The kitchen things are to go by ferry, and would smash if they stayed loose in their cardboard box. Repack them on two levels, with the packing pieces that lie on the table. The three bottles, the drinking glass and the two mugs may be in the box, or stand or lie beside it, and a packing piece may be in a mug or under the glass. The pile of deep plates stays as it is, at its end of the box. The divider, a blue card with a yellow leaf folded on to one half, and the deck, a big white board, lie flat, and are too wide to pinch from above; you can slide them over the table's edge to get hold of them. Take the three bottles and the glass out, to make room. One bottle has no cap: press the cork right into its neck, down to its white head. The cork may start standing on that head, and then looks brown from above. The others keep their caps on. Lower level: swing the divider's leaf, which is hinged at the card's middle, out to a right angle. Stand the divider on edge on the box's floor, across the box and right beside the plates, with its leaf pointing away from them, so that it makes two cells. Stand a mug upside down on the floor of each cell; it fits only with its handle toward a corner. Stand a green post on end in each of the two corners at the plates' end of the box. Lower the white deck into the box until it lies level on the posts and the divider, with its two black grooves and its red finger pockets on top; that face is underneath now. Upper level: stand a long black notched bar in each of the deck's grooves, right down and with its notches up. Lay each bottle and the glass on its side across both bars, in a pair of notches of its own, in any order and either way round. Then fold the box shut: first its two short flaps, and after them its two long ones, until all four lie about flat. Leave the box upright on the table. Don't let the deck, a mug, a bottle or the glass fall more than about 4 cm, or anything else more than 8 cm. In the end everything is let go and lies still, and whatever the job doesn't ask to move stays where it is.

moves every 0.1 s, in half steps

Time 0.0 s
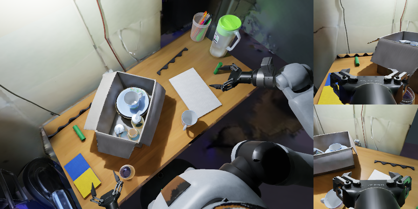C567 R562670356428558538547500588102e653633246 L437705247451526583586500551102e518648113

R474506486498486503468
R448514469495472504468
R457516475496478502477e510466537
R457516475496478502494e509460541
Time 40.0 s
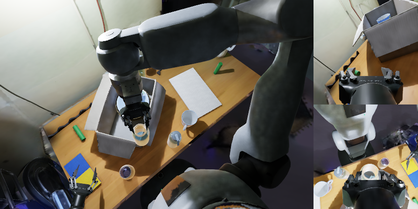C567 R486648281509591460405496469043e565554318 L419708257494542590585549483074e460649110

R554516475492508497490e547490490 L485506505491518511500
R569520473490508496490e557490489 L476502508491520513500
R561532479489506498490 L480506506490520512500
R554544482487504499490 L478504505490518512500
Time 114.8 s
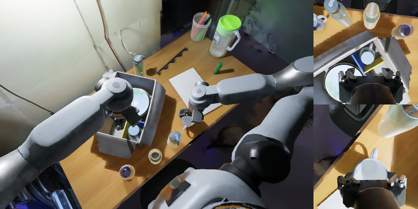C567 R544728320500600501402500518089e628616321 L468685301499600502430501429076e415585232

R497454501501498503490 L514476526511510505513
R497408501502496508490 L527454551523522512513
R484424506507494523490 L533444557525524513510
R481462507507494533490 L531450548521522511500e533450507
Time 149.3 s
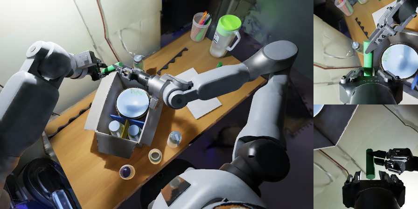C567 R454647356418516556451429449049e601617338 L446656355525583551525545414025e410593229

hold
hold
hold
R500500500499500502460
R500500500499500502460
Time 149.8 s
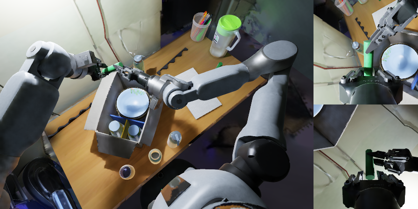C567 R453647356418516555452429449031e601617338 L446656355525583551525545414025e410593229

R502500501500500500464
R501498503500500500477
R501498503500500500477
R502498501500500500477
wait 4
L500500500500500500524
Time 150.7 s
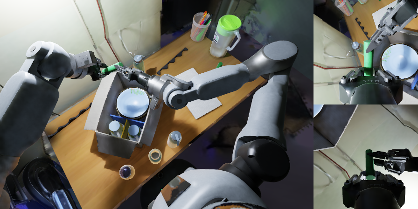C567 R453647356418516555452429449025e601617338 L446656355525583551525545414026e410593229

L500500500500500500524
L500500500500500500520
L500500500500500500506
hold
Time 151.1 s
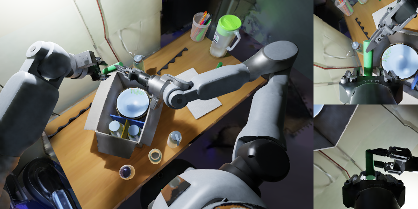C567 R454647356418516555452429449025e601617338 L446656355525583551525545414047e410593228

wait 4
L486476489
L472452477
L464440475
R498510503499502490490 L454468497
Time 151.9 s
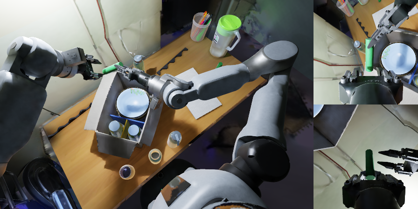C567 R454647356418516555452429449025e601617338 L441649351525583551525545414047e409590225

R498518506497504479490 L439494518
R494516506498504477490 L426506526
R494502506500504488490 L449506517e504518519
R495506504499504487490 L450500515e504516519
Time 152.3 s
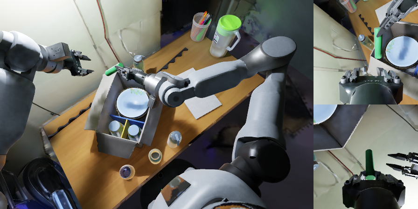C567 R453651357423528557441435452025e597614339 L430648355525582551525545414047e410592227

R497516505497504479490 L443494518
R494512506498504477490e467494510 L424492523
R494504506499502487490e479504508 L448496514
R492514505496504481490 L478500505
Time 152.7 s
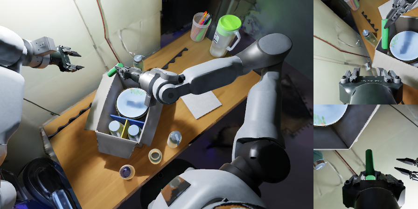C567 R454655358431542559429445456025e591611341 L419646359525582551525546415047e412593232

R497532508494508465490 L497502498
R489520510497506465490 L499504497
R490518512497506465490 L499504497
R491522513497508465490
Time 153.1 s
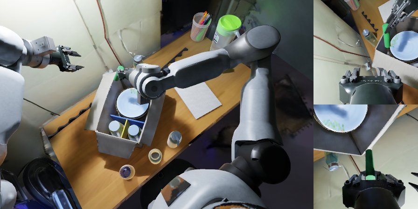C567 R454662360449562560414465462025e577605343 L419646359525582551525545415047e412593232

R490520515497508465490
R491522513497506467490
R491518513497506475490
R496518510498506477490e445450486
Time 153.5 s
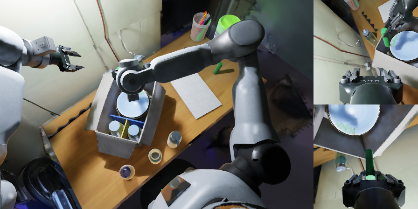C567 R453667361466573559407484467025e564600343 L419646359525582551525545415047e412593232

R497510508499504487490e466446486 Le504488500
R497500512501502491490 Le504488500
R502510508499504487490 L498496503
R500512504499504487490e465466485 L502494504
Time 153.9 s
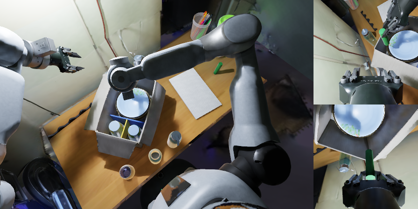C567 R453669362474577559405492469025e557593341 L419647358525583550525545414047e412592232

R497510505499502487490e464458482 L501496503
R498504511501502487490 L499496502
R497508508500504488490 L499496502
R500508504500502493490e480480487 L501496503
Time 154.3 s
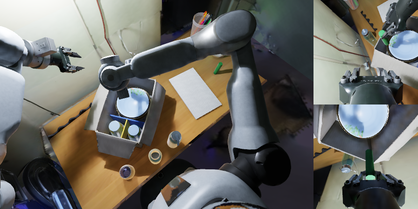C567 R453670363481579559404499471025e551588338 L419647358525583550525545414047e412592232

R501504503e492480490 L501496503
R501498506
hold
hold
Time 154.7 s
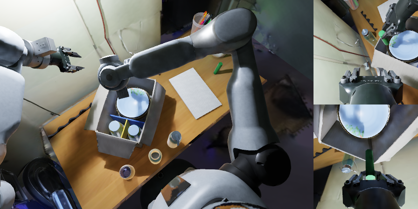C567 R453670364482579559404500471025e550586337 L419647358525583550525545414047e412592232

hold
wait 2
R495530508
R489558517
R495558516
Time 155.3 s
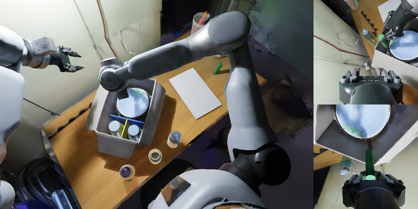C567 R451677366482579559405500470025e548589338 L419647358525583551525545414047e412592232

R495556516e477504495
R487560520e473506494
R494550520
R493554519
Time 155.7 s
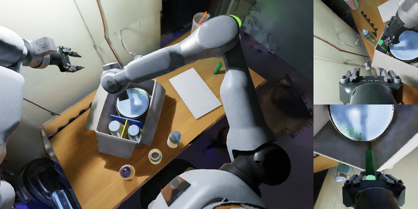C567 R449687369482579559405500470025e544591337 L419647358525583551525545414047e412592232

R489564521
R495556516
R499554509
R497558505
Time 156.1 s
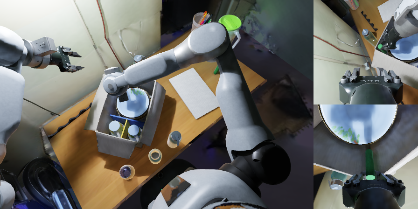C567 R447698372482579559405500470025e540597338 L419647358525583551525545414047e412592232

R502570501
R503568499
R502560501
R502552501
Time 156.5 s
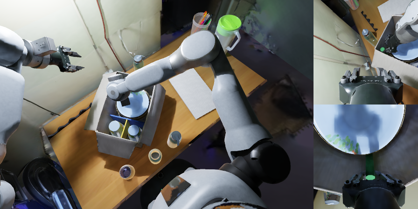C567 R447709372482579559405500470025e537604338 L419647358525583551525545414047e412592232

R502542501
R500526500
R500522500
R499520502
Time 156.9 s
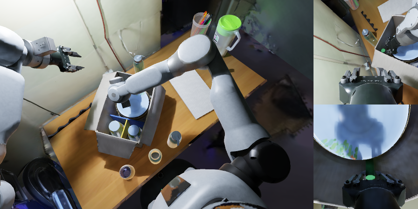C567 R447716373482579559404500470025e536608338 L419647358525583551525545414047e412592232

R503524499e501522503
R502520501e501520503
R503516499
R502512501
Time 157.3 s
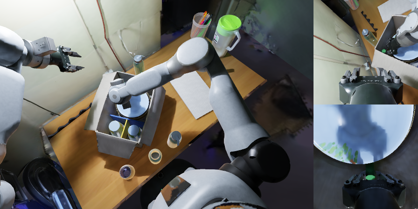C567 R447719373482579559405501470025e535610338 L419647358525583551525545414047e412592232

R500512500
R500514500
R500512500
R501508498
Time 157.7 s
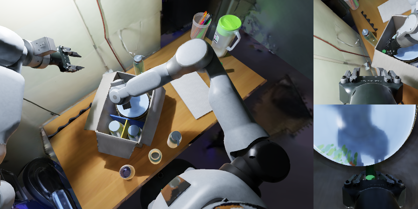C567 R447721373482579559404500470025e535612338 L419647358525583551525545414047e412592232

R501506498
R500504500
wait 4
R501502498500500500514
R500500500500502500508
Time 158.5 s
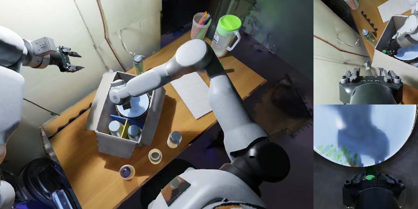C567 R447721373482579559404500471025e535612338 L419647358525583551525545414047e412592232

R500500500500500500506
hold
hold
hold
R499462497
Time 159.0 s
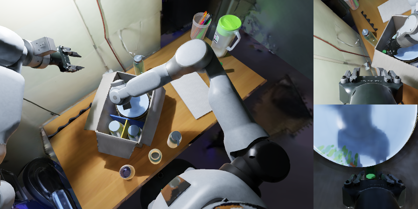C567 R447721372483579559404501471032e535611338 L419647358525583551525545414047e412592232

R500426496
R505404492
R511406486
R515412476
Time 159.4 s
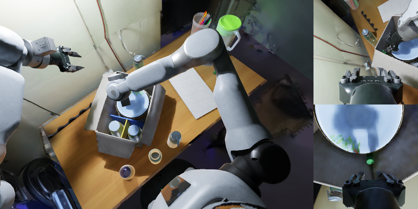C567 R449704370482579559404501471032e540601339 L419647358525583551525545414047e412592232

R515410476
R515410476
R515410476
R507444485
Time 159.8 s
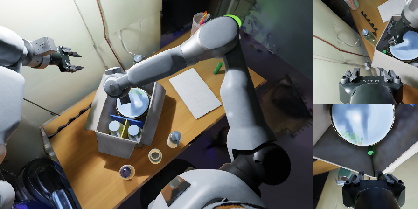C567 R451687365482579559404500470032e545592338 L419647358525583551525545414047e412592232

R502480497
R506500499
R506502499
R504502500
R506500502
R506500502
R504500500
R504500500
R504500500
R533502512502502504511
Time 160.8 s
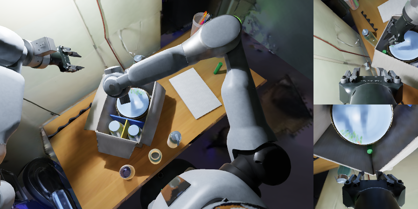C567 R452686365481578559405499470033e547591338 L419647358525583551525545414047e412592232

R560502522505500508511
R576504525505500508507
R547502511
R546500510502500504500e545488500
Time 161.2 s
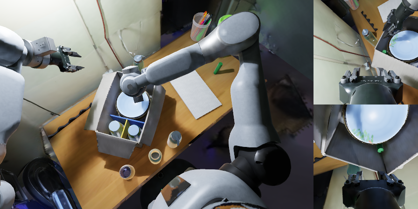C567 R463686369477576561405496470042e560591340 L419647358525583551525545414047e412592232

R556496519505498508500e564488500
R577500528506500506500
R548504514
R545502512502500504500
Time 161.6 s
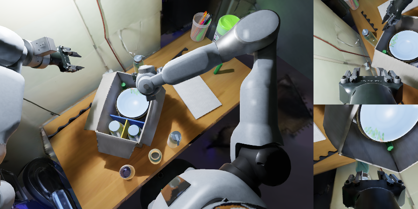C567 R474686373474573563405493469042e573590340 L419647358525583551525545414047e412592232

R556498519505500508500
R576504525505502508500
R547502511
R547502511501500506500
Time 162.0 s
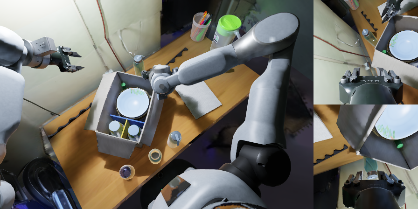C567 R484686377470569566406489468042e586592339 L419647358525583551525545414047e412592232

R556498519505498508500
R578506523503502507500
R547504511
R546504513501500503500
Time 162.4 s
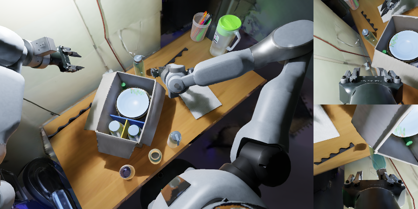C567 R495687381467566567407486467042e601595335 L419647358525583551525545414047e412592232

R557500518504496505500
R576508522501500506500
R547506511
R546504513501500503500
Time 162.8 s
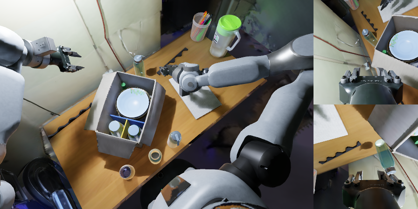C567 R506687384464564567408484465042e616601328 L419647358525583551525545414047e412592232

R556504517503496502500
R575514520501500503500
R546506513
R546506513501500503500
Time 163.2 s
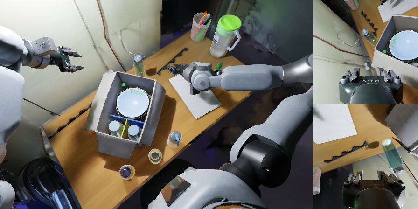C567 R517689388461563567409484463042e629610318 L419647358525583551525545414047e412592232

R557506518
R575516520499500502500
R545506515
R547506516499500502500
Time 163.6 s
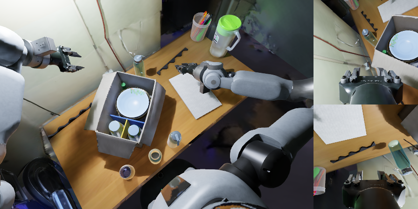C567 R528691390459563566410484460042e640623306 L419647358525583551525545414047e412592232

R556508517501494498500
R575514524
R549510517
R548512514498498499500
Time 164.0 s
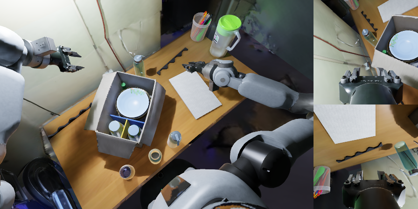C567 R538693393458563565411485457042e645633294 L419647358525583551525545414047e412592232

R560516514499492494500
R580524520497498493500
R551514513
R549514512498498496500e509488482
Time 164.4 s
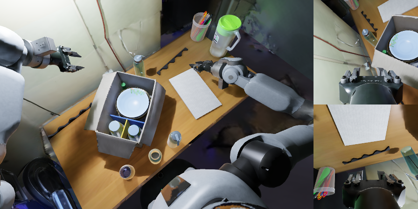C567 R549696396457565563412487454042e648636287 L419647358525583551525545414047e412592232

R559518512497494493500e511482479
R581528518496496491500
R552518512
R552516512498498496500
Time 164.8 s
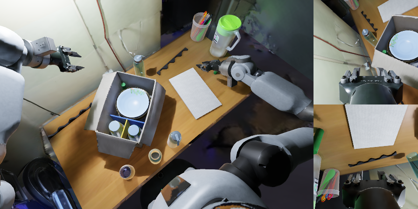C567 R560700398457568560414490450042e650633283 L419647358525583551525545414047e412592232

R559520512497494493500e507474493
R580526520496496491500e509466494
R551516513497496493500
R551514513499498494500
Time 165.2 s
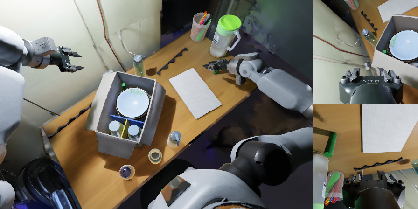C567 R571704400458571557416493446042e651629282 L419647358525583551525545414047e412592232

R561520513498494492500
R576526518496496491500e502470504
R552516512e501470506
R549516512499496494500
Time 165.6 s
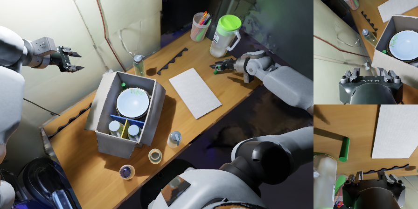C567 R581707402459573554418496443042e651625283 L419647358525583551525545414047e412592232

R558518513497492493500
R574522519498496492500
R548514514
R540512509499498494500
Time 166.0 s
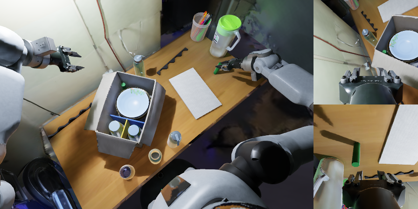C567 R592711404460576551420498440042e651623284 L419647358525583551525545414047e412592232

R535512508499496494500e497482512
R536510511499498497500e497482512
R531510508498498496500
R526506507
